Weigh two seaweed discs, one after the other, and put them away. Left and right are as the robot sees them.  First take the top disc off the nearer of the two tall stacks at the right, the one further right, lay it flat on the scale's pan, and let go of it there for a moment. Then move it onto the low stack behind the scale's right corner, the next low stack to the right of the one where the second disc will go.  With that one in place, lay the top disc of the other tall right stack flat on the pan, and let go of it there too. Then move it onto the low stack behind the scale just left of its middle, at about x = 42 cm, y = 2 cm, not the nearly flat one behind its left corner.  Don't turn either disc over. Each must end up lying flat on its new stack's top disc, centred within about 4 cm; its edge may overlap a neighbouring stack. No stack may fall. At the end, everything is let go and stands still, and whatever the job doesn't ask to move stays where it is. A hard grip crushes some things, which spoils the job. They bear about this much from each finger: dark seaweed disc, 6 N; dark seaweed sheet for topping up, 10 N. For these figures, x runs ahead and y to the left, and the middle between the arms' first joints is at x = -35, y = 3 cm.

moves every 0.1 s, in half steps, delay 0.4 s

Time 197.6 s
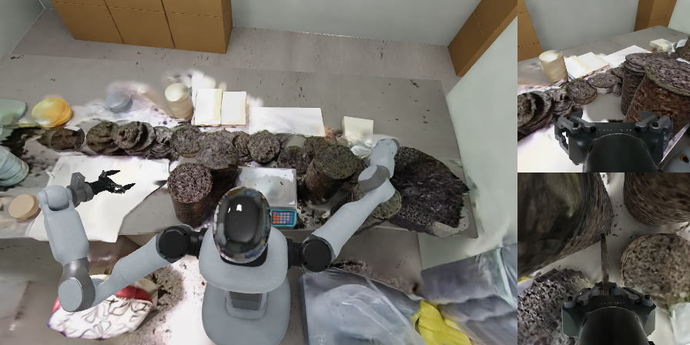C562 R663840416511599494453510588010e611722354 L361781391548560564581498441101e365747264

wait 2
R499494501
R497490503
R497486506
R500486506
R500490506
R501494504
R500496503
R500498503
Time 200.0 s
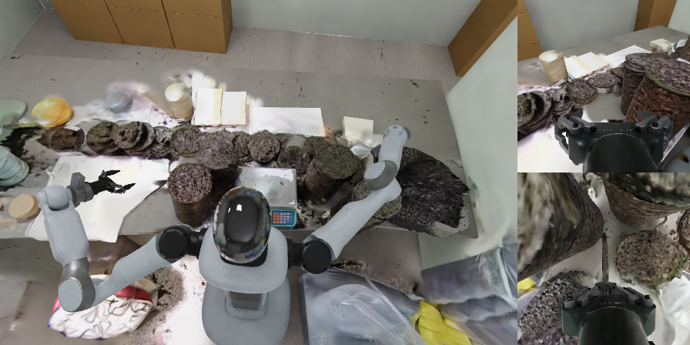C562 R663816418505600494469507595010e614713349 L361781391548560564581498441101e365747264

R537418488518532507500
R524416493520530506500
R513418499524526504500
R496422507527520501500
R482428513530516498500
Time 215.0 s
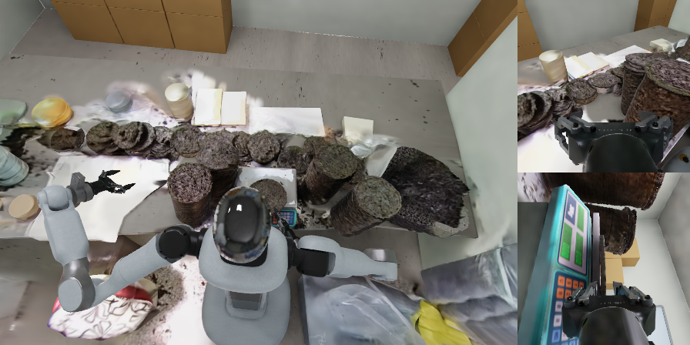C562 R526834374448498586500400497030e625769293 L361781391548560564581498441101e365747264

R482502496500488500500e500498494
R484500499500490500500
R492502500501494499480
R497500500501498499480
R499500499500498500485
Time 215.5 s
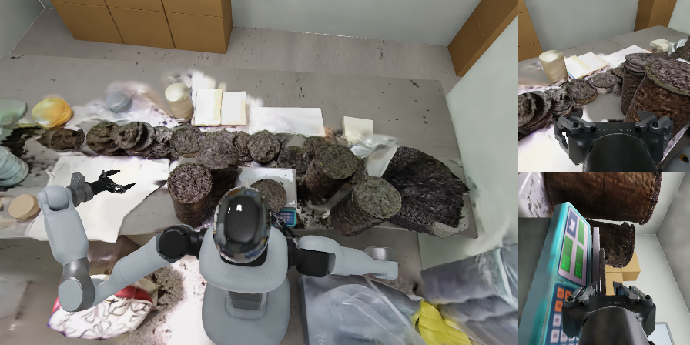C562 R520834373439498579501400498030e625768294 L361781391548560564581498441101e365747264

hold
hold
hold
hold
R500484500
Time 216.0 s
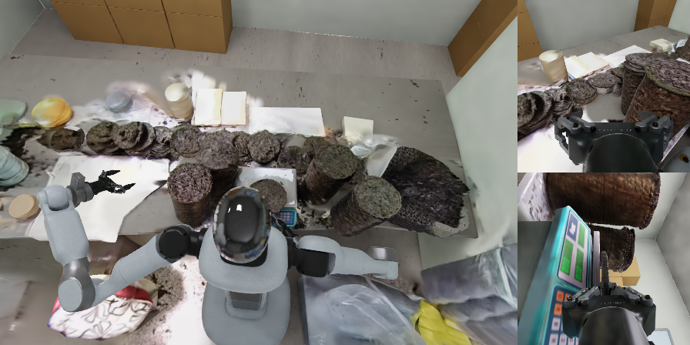C562 R519834373436498577501400498010e626768294 L361781391548560564581498441101e365747264

R500466500
R500452500
R500450500
R499470501
R499486501
hold
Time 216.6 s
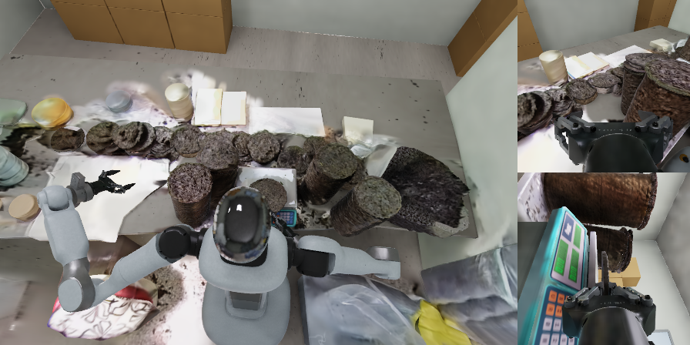C562 R519831372436498576500400498010e627766293 L361781391548560564581498441101e365747264

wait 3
Re503494528
Re503488559
R496500499e500486574
R496500499e496486578
Re493484583
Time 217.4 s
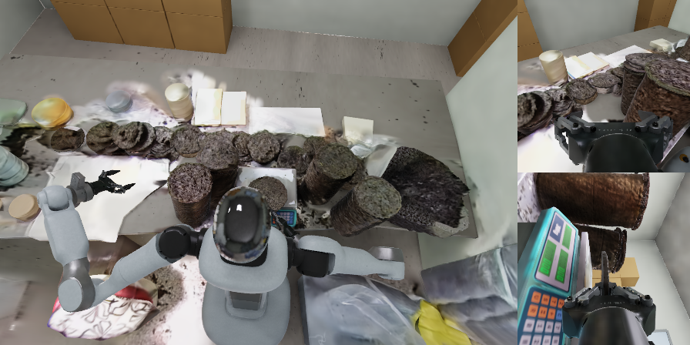C562 R519826373436498577500400498010e628762295 L361781391548560564581498441101e365747264

R506496508e491480589
R507498507e486480593
R507500504
R509502503
R511502503
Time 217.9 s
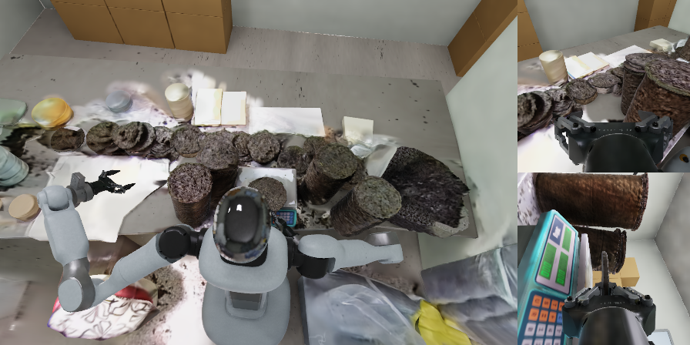C562 R518826372435498576502400498010e628760307 L361781391548560564581498441101e365747264

R507502501
R503504500
R501504499
hold
hold
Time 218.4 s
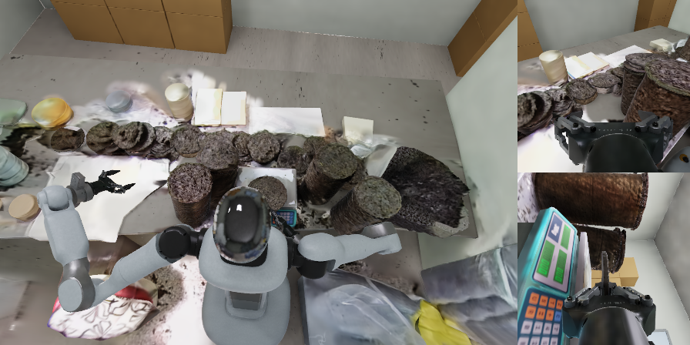C562 R518825373436497576501400497010e627758315 L361781391548560564581498441101e365747264

hold
hold
hold
R509486511494504503500
R517470523490506507500
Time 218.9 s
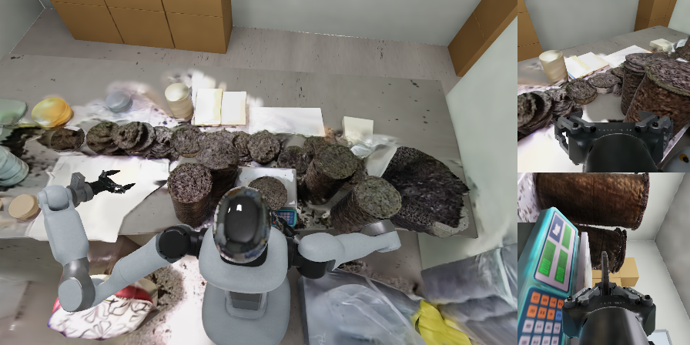C562 R518826372435498576501400498010e627757317 L361781391548560564581498441101e365747264

R530444541485512513500
R538430555479516516500
R540422568477520520500
R539424575479522521500
R531440571483520517500
R526454568486518514500
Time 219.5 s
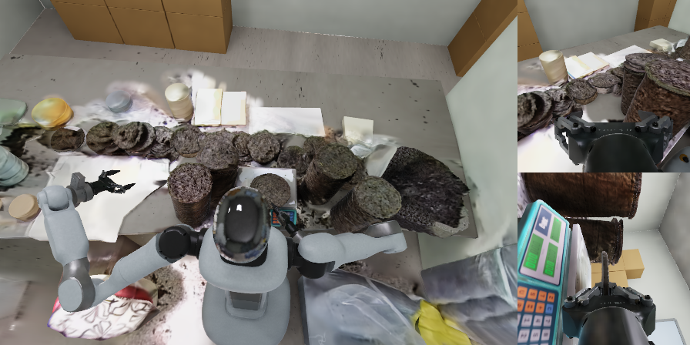C562 R523820378440502580506400508010e629751314 L361781391548560564581498441101e365747264

R517468554489516511500
R517474556489516511500
R517484565486520511500e497508511
R512484559490516507500
R506494557490516507500
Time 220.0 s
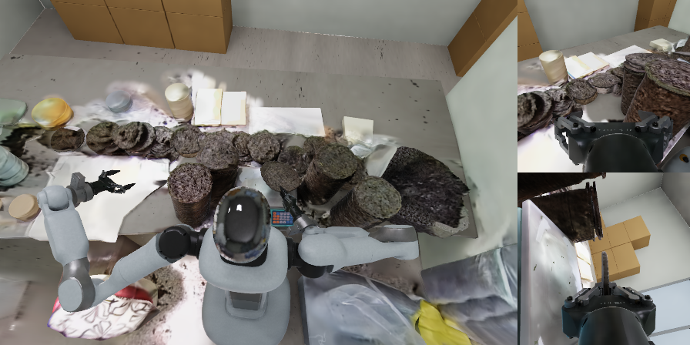C562 R532808395455510589523405523010e633742308 L361781391548560564581498441101e365747264

R512506565487520507500
R507502566490518507500
R507506566492518506500
R507516569492520506500
R506518571492520506500
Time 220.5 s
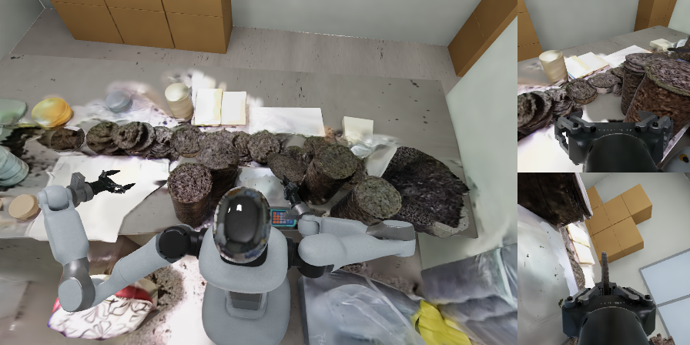C562 R538808412472520594536412530010e632744313 L361781391548560564581498441101e365747264

R506522568490520504500
R506522571490520504500e466518562
R506524571490520507500e464512565
R509520573492520506500
R509522573492522506500
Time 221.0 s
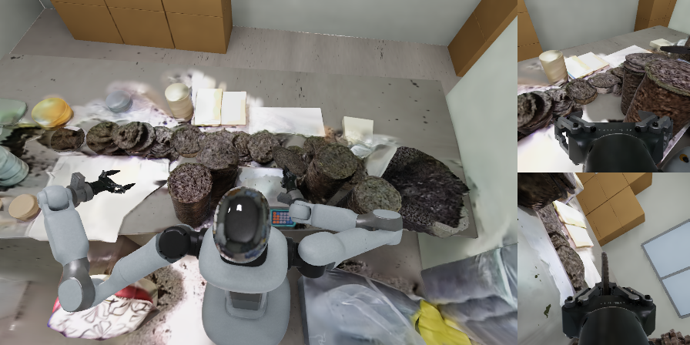C562 R541813428488529595545416531010e625751326 L361781391548560564581498441101e365747264

R507520572492522506500
R507526569490522507500e454502564
R510526569492524506500e449492568
R509518571494520503500
R505530564489524500500
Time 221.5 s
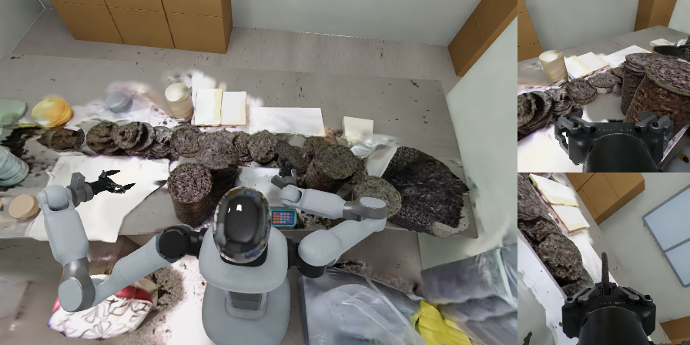C562 R542820445503538592555422530010e616755340 L361781391548560564581498441101e365747264

R506538562486530497500e420510567
R495526542491518497500e438492557
R495522531490516490500
R496538521484524485500
R482550521486520486500
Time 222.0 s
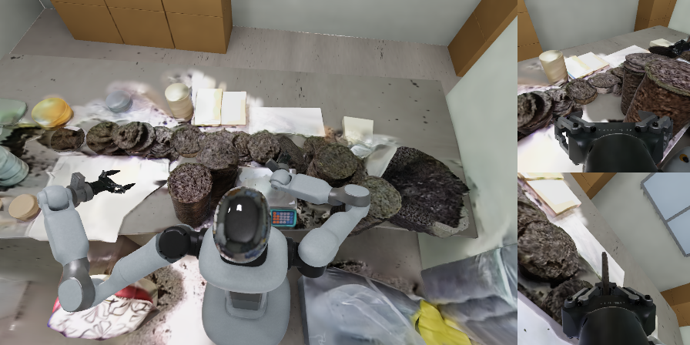C562 R545828459520547586563427525010e603757353 L361781391548560564581498441101e365747264

R489558520487514487500e405492547
R504558510491510492500e437494527
R503542508
R510532501494506503518
R513526499489510509518e486478511
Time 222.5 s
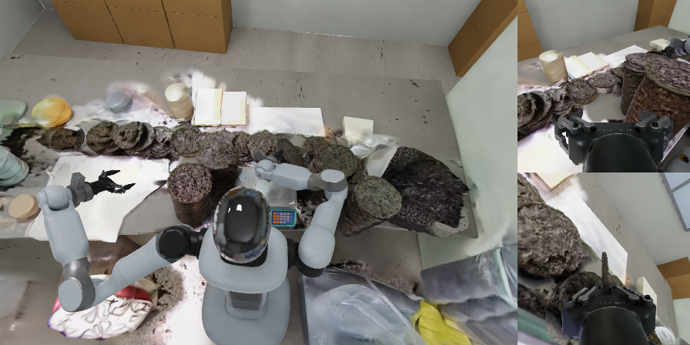C562 R542839464539555574561425524010e584754368 L361781391548560564581498441101e365747264

R508528500489512511513e479472516
R507528507490512510500
R507542501489512511500
R508542500489512511500
R508544497487514513511e476496507
